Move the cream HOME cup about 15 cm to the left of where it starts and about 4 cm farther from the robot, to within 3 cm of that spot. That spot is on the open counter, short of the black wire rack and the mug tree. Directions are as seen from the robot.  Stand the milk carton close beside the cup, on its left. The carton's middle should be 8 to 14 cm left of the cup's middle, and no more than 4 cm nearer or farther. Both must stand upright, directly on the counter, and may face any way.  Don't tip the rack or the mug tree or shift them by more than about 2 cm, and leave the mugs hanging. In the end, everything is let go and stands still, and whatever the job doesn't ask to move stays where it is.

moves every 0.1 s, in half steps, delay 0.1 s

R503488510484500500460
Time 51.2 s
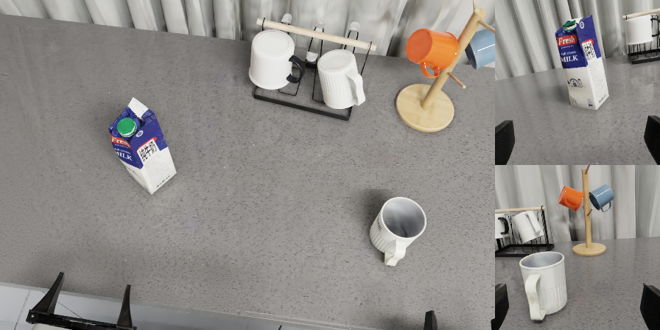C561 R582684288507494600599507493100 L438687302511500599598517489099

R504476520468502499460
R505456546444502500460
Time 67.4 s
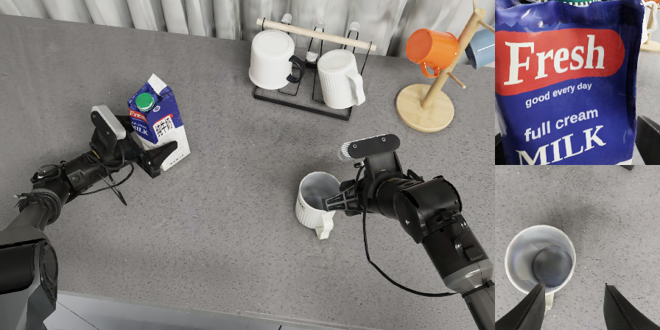C561 R545679339486584553597500526044 L457695380574517565567495426080

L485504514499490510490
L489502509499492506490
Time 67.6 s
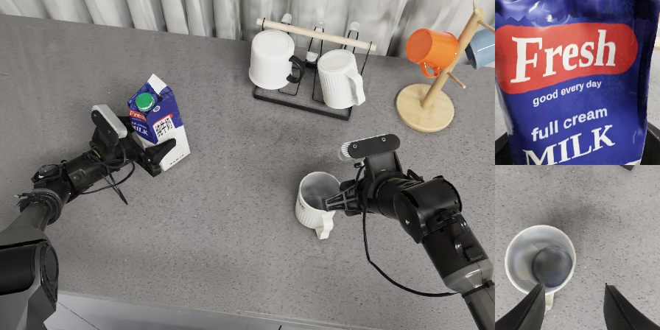C561 R545679339486584553597500526044 L456695381571519567569497428073

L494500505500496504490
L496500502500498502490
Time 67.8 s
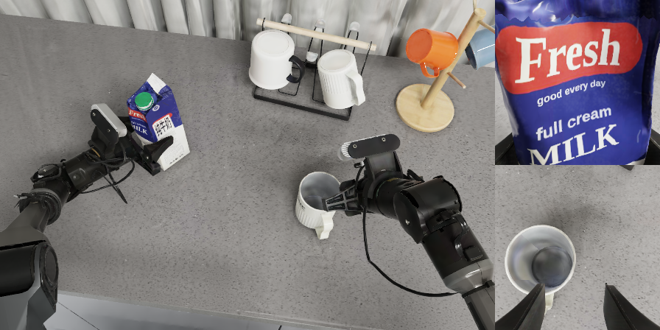C561 R545679339486584553597500526044 L456695381570520568570497429068

L498500500500500502490
L498500500500500500490
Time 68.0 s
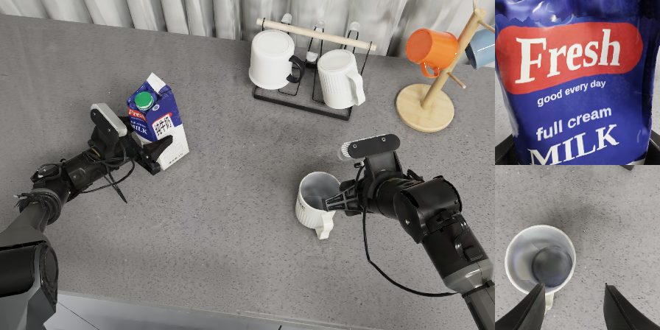C561 R545679339486584553597500526044 L456695381570520568570498429067

L498500500500500500495
L500500500500500500495
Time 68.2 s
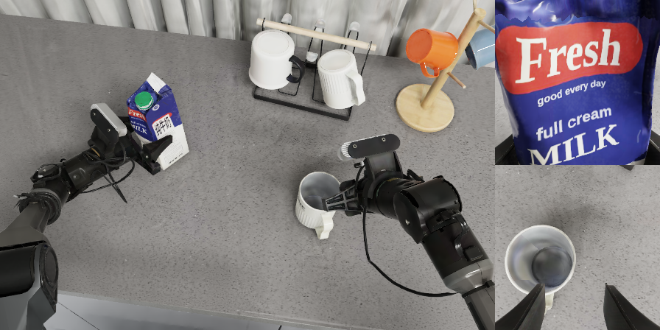C561 R545679339486584553597500526044 L456695381570521568570498429066

L500500500500500500495
L500500500500500500505
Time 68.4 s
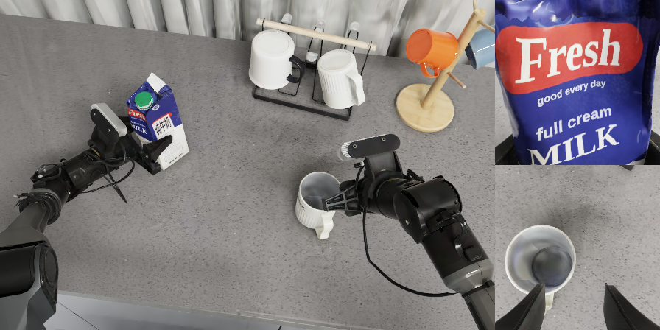C561 R545679339486584553597500526044 L456695381570521568570498429066

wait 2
L500486500500496500500
L500472500500494500500
L519452488500492500500
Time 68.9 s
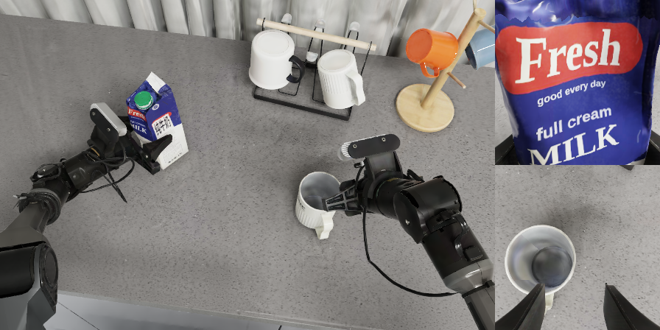C561 R545679339486584553597500526044 L455694382568521570572499430066

L538438476500492498500
L575456450498492498500
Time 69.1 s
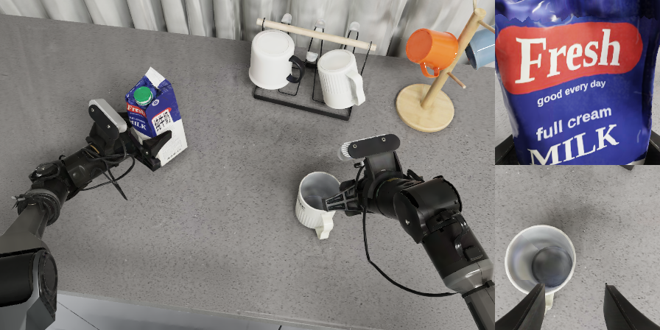C561 R545679339486584553597500526044 L459687379566521572573501432066

L604478431498490496500
L619500421496490496500
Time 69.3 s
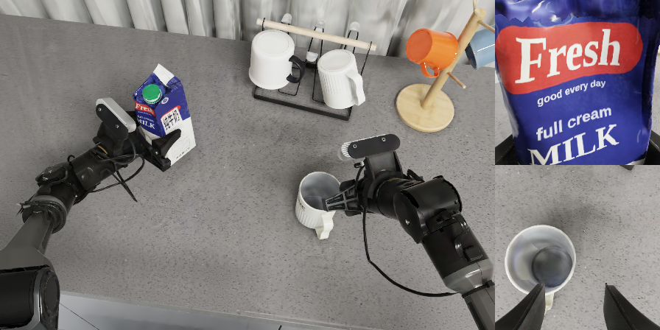C561 R545679339486584553597500526044 L466684375565520573575500433066

L620508419498490500500
L616510420498490500500
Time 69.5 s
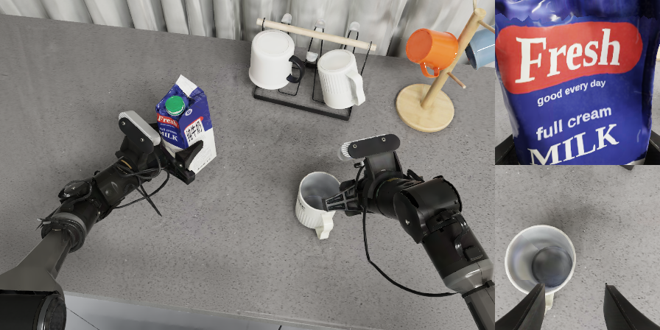C561 R545679339486584553597500526044 L476684368563521575577499436066

L618510419498490500500
L620510419498492502500
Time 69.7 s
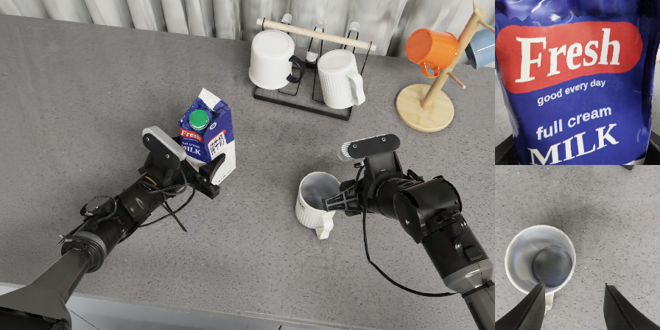C561 R545679339486584553597500526044 L486684361560521577579499438066

L622510419500492502500
L598526434502492502500
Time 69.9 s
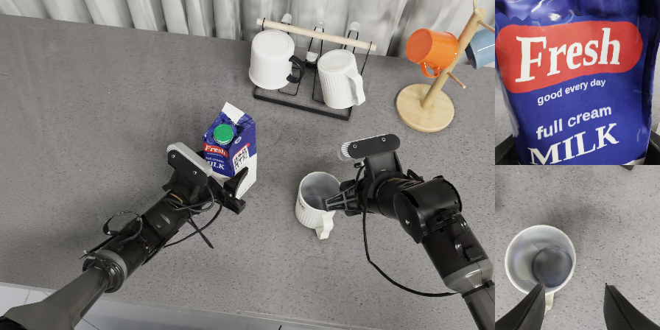C561 R545679339486584553597500526044 L499686352558523578581498441066

L575542450504494504500
L544546473506494503500
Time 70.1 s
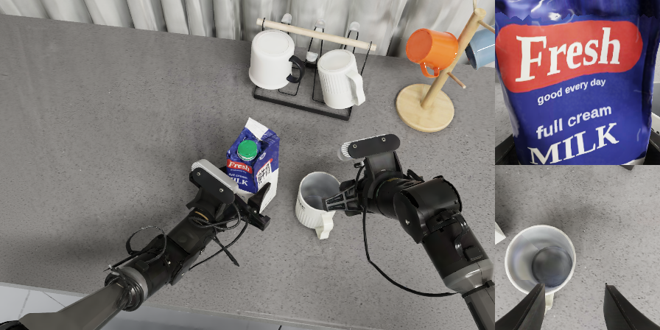C561 R545679339486584553597500526044 L504688348556525579582497443066

L525546491510494503500
L516532498512498503500
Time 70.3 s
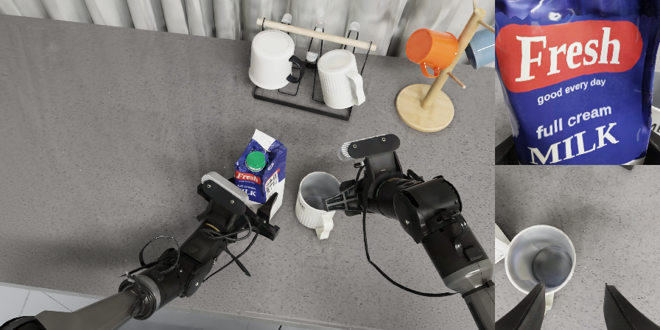C561 R545679339486584553597500526044 L505693347553526581584496447066

L512518501515502505500
L512506499515506505500
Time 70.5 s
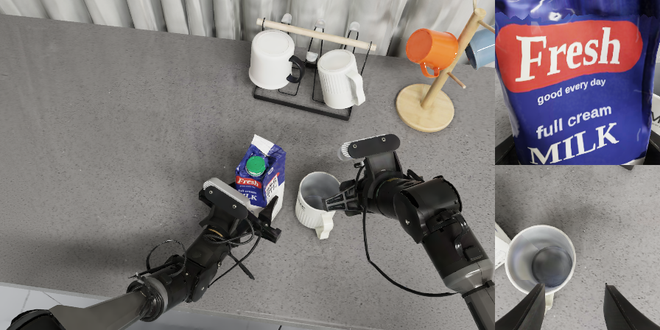C561 R545679339486584553597500526044 L505695347551525582586496448066

L514504499513508505500
L516502496511508505500
